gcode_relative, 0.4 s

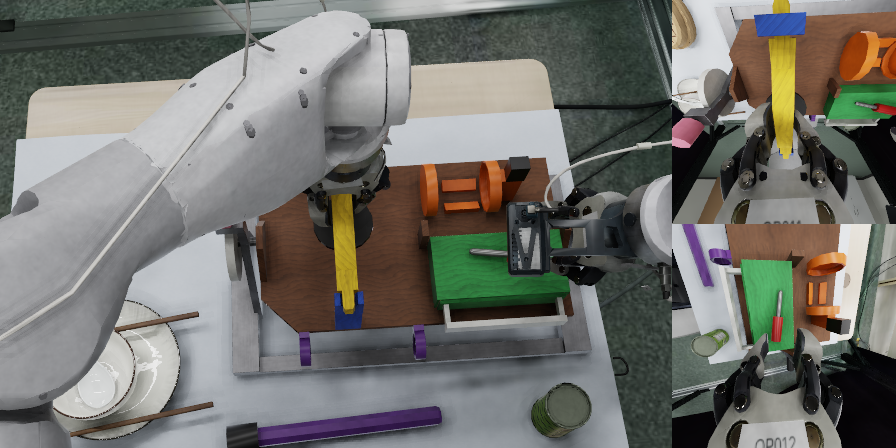R 415 -184 210, 24 43 -87, 97 -7 23, 35. L 468 32 229, -1 0 -100, -1 -100 0, 24. Camera 129 62 1014, 37 -3 -93, -7 -100 0

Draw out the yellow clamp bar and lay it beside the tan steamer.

T1 G91 G1 X-24.3 Y2.1 Z2.9 A7.1 B-21.8 C8.8 S36.2
T2 G91 G1 X-9.2 Y-0.4 Z5.2 A-0.1 B2.1 C0.3 S0.0
